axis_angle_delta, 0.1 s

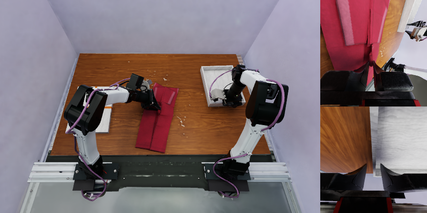R 366 -403 31, -2 0 -100, 100 6 -2, 44. L 328 19 41, 16 -73 -66, -3 -67 74, 11. Camera -118 20 844, 49 -1 -87, 0 -100 2

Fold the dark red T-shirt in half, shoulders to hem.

right position: 0.0 0.0 0.0; rotation: 0.00 -0.19 0.98 0.1; gripper: 4.4
left position: 1.0 -0.6 1.3; rotation: -0.81 -0.55 -0.20 5.2; gripper: 0.0
